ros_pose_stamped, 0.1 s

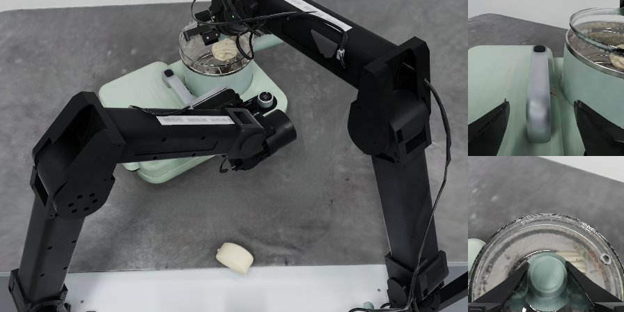R 511 5 191, 64 31 -70, 43 -90 -1, 30. L 354 45 131, 83 47 -31, 50 -87 2, 55. Camera -158 -13 752, 54 -1 -84, -4 -100 -1
right_pose: {position: {x: 0.5106, y: 0.0049, z: 0.1911}, orientation: {x: -0.901, y: -0.200, z: -0.375, w: 0.089}}
right_gripper: {position: 0.0301}
left_pose: {position: {x: 0.3541, y: 0.0454, z: 0.1306}, orientation: {x: -0.780, y: -0.214, z: -0.571, w: 0.142}}
left_gripper: {position: 0.0550}

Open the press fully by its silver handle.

right_pose: {position: {x: 0.5100, y: 0.0038, z: 0.1810}, orientation: {x: -0.904, y: -0.191, z: -0.374, w: 0.085}}
right_gripper: {position: 0.0074}
left_pose: {position: {x: 0.3523, y: 0.0477, z: 0.1266}, orientation: {x: -0.770, y: -0.212, z: -0.580, w: 0.159}}
left_gripper: {position: 0.0543}
